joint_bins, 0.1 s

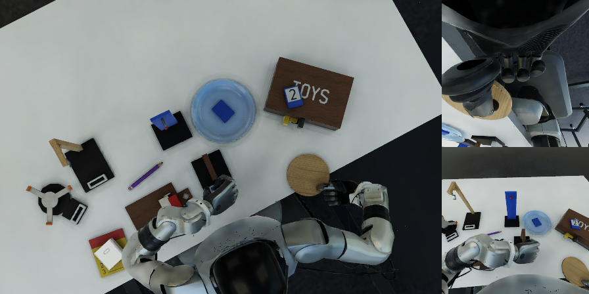R joints 44 -54 -8 15 43 40 54, 55 -260 2, 50 87 -1, 1 0 100, 24, tips -5 -71 136, -6 -109 133, 5 -76 88, 19 -80 86, 30 -85 75. L joints -24 33 -39 -42 67 -50 -47, 170 -11 102, 51 1 -86, -22 -97 -13, 52, tips -6 65 137, -7 132 134, 7 79 84, 22 81 85, 36 82 77. Camera 183 -22 1339, 6 -3 -100, -40 -92 0

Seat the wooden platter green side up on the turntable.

128 128 128 128 128 128 128 58 128 128 128 128 128 128 128 128 128 128 128 128 128 128 128 128 128 128 128 128 128 128 167 128 128 128 128 128 128 128 128 128 128 128 128 128 128 128
